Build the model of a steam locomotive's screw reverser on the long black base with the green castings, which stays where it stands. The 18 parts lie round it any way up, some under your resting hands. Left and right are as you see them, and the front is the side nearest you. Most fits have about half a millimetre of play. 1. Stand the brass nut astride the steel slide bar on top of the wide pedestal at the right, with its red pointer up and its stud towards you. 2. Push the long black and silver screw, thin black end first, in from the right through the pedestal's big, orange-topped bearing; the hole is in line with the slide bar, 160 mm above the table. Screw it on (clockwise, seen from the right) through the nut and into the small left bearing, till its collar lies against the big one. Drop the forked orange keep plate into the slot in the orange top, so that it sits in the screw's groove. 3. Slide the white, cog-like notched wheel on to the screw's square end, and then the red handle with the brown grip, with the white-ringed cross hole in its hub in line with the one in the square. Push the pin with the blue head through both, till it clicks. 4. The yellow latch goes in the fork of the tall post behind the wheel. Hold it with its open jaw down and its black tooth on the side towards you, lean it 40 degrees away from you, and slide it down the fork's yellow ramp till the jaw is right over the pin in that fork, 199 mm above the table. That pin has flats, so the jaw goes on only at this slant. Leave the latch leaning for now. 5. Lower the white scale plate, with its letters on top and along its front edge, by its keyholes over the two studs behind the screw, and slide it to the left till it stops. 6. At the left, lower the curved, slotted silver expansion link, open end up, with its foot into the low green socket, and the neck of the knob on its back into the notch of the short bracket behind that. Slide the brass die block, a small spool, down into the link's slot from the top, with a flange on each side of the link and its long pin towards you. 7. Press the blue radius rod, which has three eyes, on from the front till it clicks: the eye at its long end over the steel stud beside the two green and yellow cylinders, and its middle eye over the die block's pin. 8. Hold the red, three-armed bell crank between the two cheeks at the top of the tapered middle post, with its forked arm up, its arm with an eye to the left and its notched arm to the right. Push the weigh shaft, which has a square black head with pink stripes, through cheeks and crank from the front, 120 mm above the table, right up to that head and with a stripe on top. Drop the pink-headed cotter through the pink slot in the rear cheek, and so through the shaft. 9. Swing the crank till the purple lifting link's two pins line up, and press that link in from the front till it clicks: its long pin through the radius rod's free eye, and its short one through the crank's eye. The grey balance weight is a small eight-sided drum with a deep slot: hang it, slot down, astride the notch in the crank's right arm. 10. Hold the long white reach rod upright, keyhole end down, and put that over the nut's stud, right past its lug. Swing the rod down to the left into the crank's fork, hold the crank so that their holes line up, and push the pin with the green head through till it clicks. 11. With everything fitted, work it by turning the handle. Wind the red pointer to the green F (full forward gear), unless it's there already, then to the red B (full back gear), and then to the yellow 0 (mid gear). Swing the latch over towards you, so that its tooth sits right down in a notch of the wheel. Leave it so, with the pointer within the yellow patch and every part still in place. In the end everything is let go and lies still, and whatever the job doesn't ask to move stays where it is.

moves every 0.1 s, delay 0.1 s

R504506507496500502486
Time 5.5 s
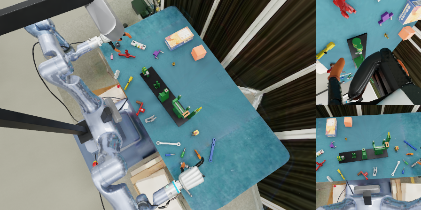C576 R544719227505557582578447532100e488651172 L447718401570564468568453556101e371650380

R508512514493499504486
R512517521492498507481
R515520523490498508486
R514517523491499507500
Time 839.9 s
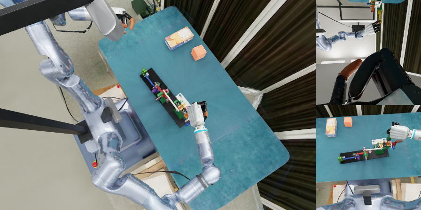C576 R556694294545583533440501580015e506663191 L463664382558503419582499558026e389600368

R484502488506501493490
R484504488506500493490
R484505488506500493490
R484508488506500493490
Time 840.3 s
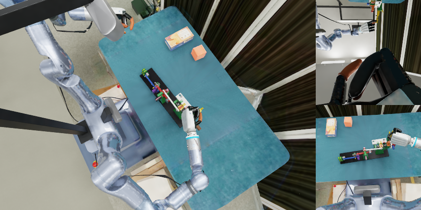C576 R549694289554574539440501580015e497670185 L463664382558503419582499558026e389600368

R485510488506500494490
R486512489506500494490
R486513490506501493490
R487515490506501493490
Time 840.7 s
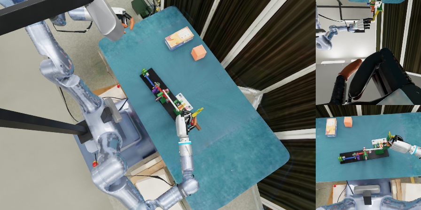C576 R544697285562563546440501580015e487679182 L463664382558503419582499558026e389600368

R488517491505500493490
R493511495503500497490
R495511496502500498490
R495513496503500496490
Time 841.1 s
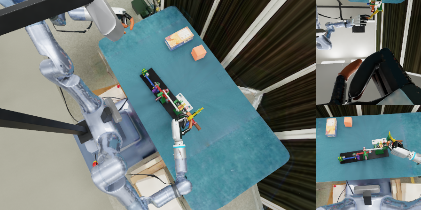C576 R540702282568554550440500580015e481685183 L463664382558503419582499558026e389600368

R495514495503500497490
R497510497
R498509498501501498490
R498510498501501497490
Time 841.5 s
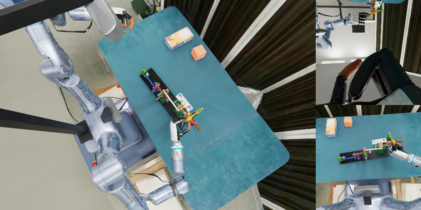C576 R538705281570549552440500580015e479689186 L463664382558503419582499558026e389600368

R498511498501500498490
R498511498501500498490
R498510498501500498490
R499509499501500498490
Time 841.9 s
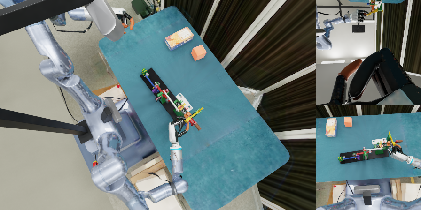C576 R537708280572544554440500580015e478691188 L463664382558503419582499558026e389600368

R500506499
R500503500
R500502500
R500502500
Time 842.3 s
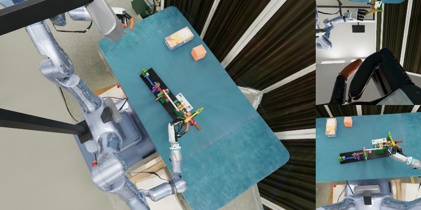C576 R537709280572543554440500580015e478692189 L463664382558503419582499558026e389600368

R501502500
R501502500
R500502500
R500502500
R501502500
R501502500
R500502500
R501502500
R501502500
R501502500
R501502500
R501502500
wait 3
R500503500
R500505499501501499490
R500506499
R500506499501500499490
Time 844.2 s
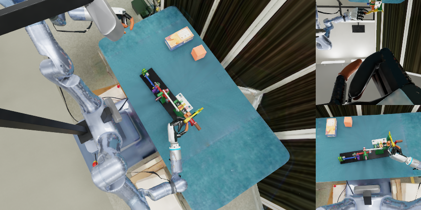C576 R537710280573541554440500580015e477693189 L463664382558503419582499558026e389600368

R500505499501500498490
R500505499501500499490
R500506499501500499490
R500506499501501498490
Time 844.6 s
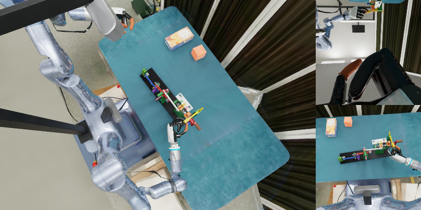C576 R536712280574538555440500580015e478694191 L463664382558503419582499558026e389600368

R501505500
R501505500501500500490
R501505499
R500500500
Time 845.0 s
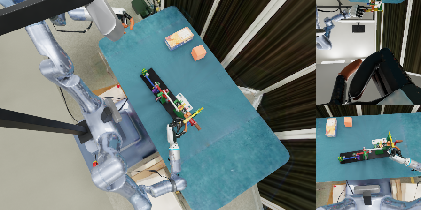C576 R536714279575536556440500580015e478695193 L463664382558503419582499558026e389600368

R500500500
R500500499
hold
hold
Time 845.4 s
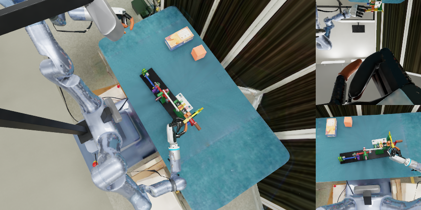C576 R536714279575536556440500580015e478695193 L463664382558503419582499558026e389600368

R500500499500500500514
R500500499500500500513
R500500499500500500509
R501497499
R501497499
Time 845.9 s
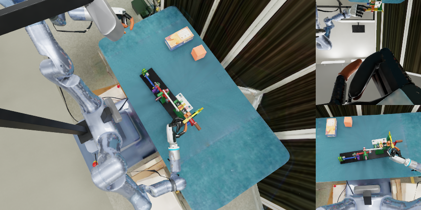C576 R536715279575537556440500580017e478695193 L463664382558503419582499558026e389600368

R501497499
R501497499
R501497500
R501497500
R501497500
R501497500
R501497500
R501497500
R501498500
hold
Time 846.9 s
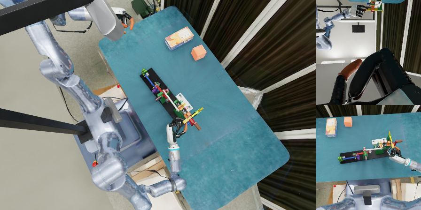C576 R536714279575537556440500580017e478695193 L463664382558503419582499558026e389600368

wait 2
R501490499
R501480498
R505471488502501502500
R509467479503502505500
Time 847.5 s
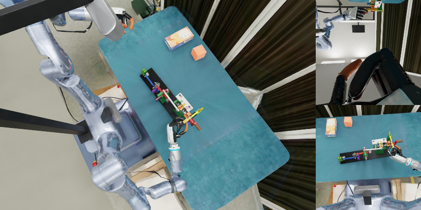C576 R536709279574537556440499580017e477693190 L463664382558503419582499558026e389600368

R513466470504504509500
R514468466506505511500
R515468463506506512500
R515468464506505513500
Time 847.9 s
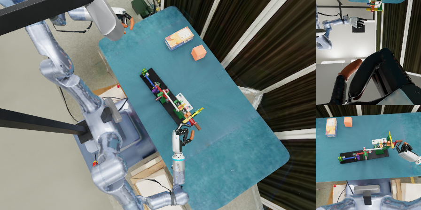C576 R541695267571544555446484582017e475688183 L463664382558503419582499558026e389600368

R516468463507505512500
R514468463507505512500
R513471466506505511500
R513473469505504509500
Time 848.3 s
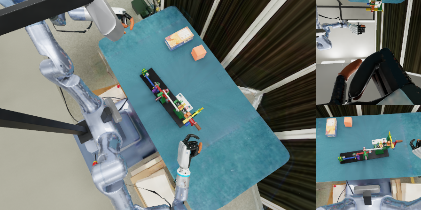C576 R547682252565552555456466583017e472682177 L463664382558503419582499558026e389600368

R510479476503503506500
R508484481501502503500
R504493490
R502498496
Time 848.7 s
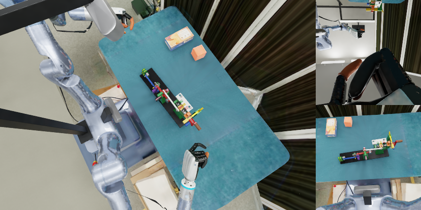C576 R551674243562555555462459583017e471677173 L463664382558503419582499558026e389600368

hold
hold
hold
hold
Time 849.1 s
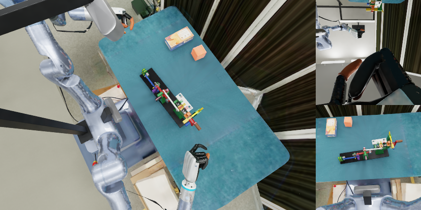C576 R551674242562555555462459583017e471676173 L463664382558503419582499558026e389600368

hold
hold
hold
hold
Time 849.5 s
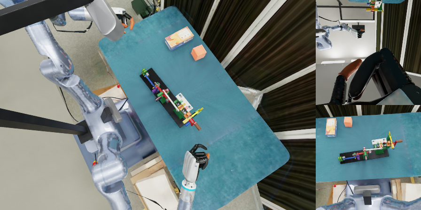C576 R551674242562555555462459583017e472676173 L463664382558503419582499558026e389600368

hold
hold
hold
hold
